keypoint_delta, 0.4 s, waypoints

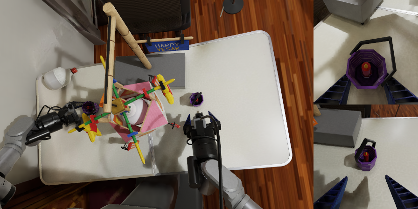R 27 826 51, -10 61 79, 99 -3 15, 81. L -506 869 92, 67 62 41, 50 4 -87, 58. Camera 903, -19 98 12, 98 19 0

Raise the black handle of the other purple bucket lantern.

R500500500495501499504500501 L500501500511499481489498520
